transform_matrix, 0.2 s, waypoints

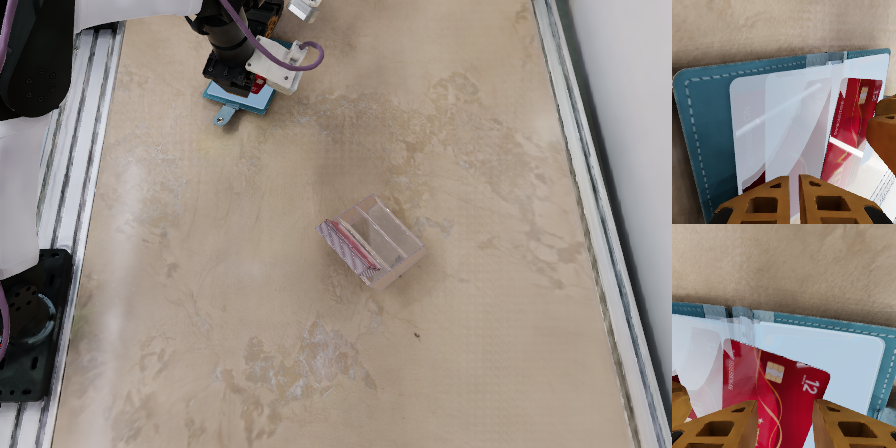R 263 79 33, 5 24 -97, -33 -91 -24, 25. L 272 159 23, -19 -66 -73, -22 -69 69, 0. Camera 382 -537 753, 2 44 -90, 100 -3 1
right matrix: 0.944 -0.327 0.053 0.263 -0.329 -0.913 0.240 0.079 -0.030 -0.244 -0.969 0.033; gripper: 0.025
left matrix: 0.956 -0.220 -0.194 0.272 -0.293 -0.695 -0.657 0.159 0.010 0.685 -0.728 0.023; gripper: 0.000

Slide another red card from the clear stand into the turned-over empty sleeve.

right matrix: 0.937 -0.340 0.077 0.269 -0.348 -0.906 0.241 0.070 -0.012 -0.253 -0.967 0.032
left matrix: 0.956 -0.219 -0.195 0.272 -0.294 -0.714 -0.636 0.163 0.000 0.665 -0.747 0.017
